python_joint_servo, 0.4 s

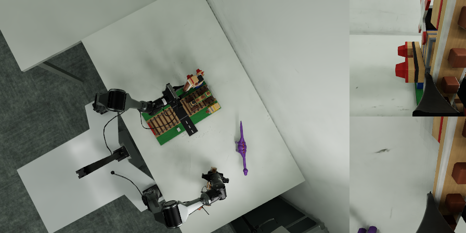R joints -13 107 -71 11 54 110, 363 -347 62, 12 14 -98, -78 63 0, 31. L joints -35 114 -45 -46 -59 20, 445 147 99, 97 5 -22, 5 -100 -2, 31. Camera 294 -5 1331, 2 4 -100, 88 -47 0
right.servo_j([-0.230, 1.870, -1.243, 0.193, 0.951, 1.921])
right.gripper.move(0.031)
left.servo_j([-0.614, 1.986, -0.793, -0.799, -1.028, 0.343])
left.gripper.move(0.031)

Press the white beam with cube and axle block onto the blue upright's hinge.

right.gripper.move(0.000)
left.servo_j([-0.610, 1.979, -0.815, -0.799, -1.046, 0.346])
left.gripper.move(0.000)
